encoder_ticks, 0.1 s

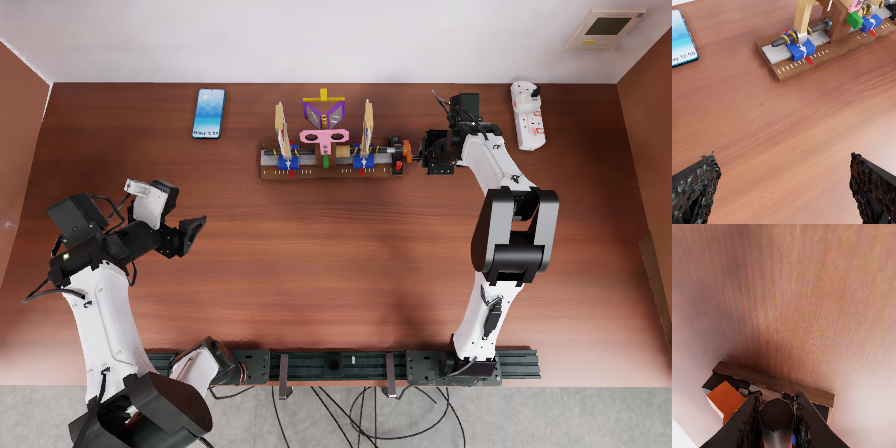R joints -1 126 94 -39 -16 87, 495 -212 56, 32 27 -91, -94 -3 -34, 13. L joints 33 71 55 -49 45 50, 287 298 210, 64 -42 -64, -48 -87 9, 69. Camera 38 5 903, 31 0 -95, 0 -100 0
2038,3487,3122,1606,1869,3037,13,2427,2851,2669,1490,2564,2622,69

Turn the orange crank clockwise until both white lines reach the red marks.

2037,3495,3173,1569,1866,3038,0,2427,2851,2669,1490,2564,2622,70
